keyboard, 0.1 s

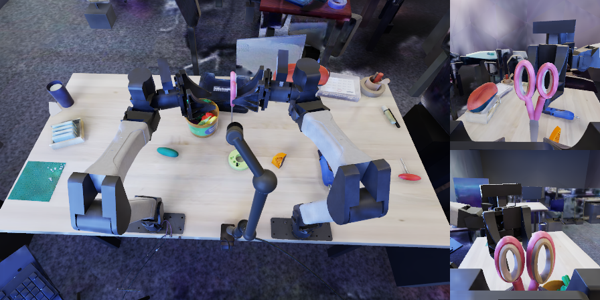R 37 538 513, -99 1 15, 15 3 99, 29. L -44 554 516, 97 1 26, 26 0 -97, 50. Camera 842, 0 85 53, 100 0 0

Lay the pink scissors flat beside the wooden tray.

R> x29
